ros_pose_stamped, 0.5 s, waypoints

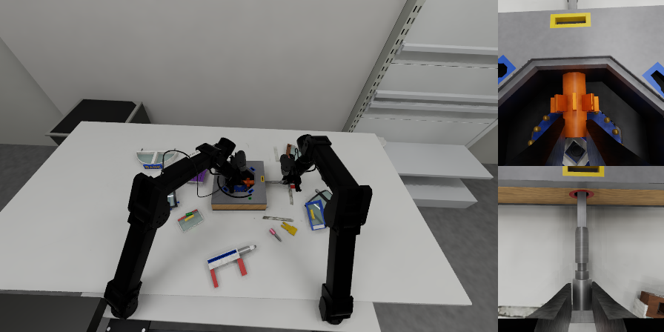R 445 -197 44, 4 37 -93, 100 4 6, 16. L 437 -20 41, 8 -59 -80, -100 -5 -6, 18. Camera -59 -33 739, 64 -1 -77, 2 -100 3
right_pose: {position: {x: 0.4452, y: -0.1969, z: 0.0444}, orientation: {x: -0.675, y: -0.713, z: -0.151, w: 0.112}}
right_gripper: {position: 0.0159}
left_pose: {position: {x: 0.4367, y: -0.0196, z: 0.0414}, orientation: {x: 0.682, y: -0.660, z: 0.249, w: 0.194}}
left_gripper: {position: 0.0176}

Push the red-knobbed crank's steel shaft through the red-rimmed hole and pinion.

right_pose: {position: {x: 0.4436, y: -0.1809, z: 0.0441}, orientation: {x: -0.674, y: -0.715, z: -0.153, w: 0.108}}
right_gripper: {position: 0.0000}
left_pose: {position: {x: 0.4374, y: -0.0193, z: 0.0414}, orientation: {x: 0.682, y: -0.661, z: 0.248, w: 0.193}}
left_gripper: {position: 0.0000}
